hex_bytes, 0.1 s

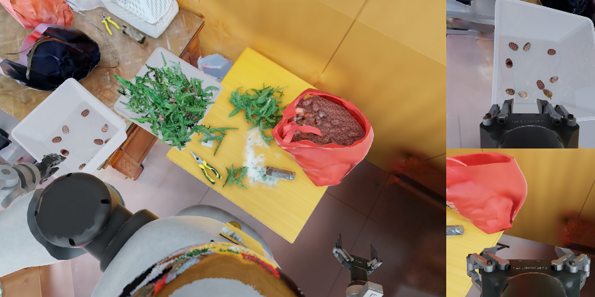R 437 1109 -18, 24 59 77, 96 -1 -29, 102. L -533 1037 221, 0 92 39, 62 -31 72, 43. Camera 1234, 0 97 25, 100 0 0

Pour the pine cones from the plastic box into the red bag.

8008008008008008000008D475282685A7F780191E
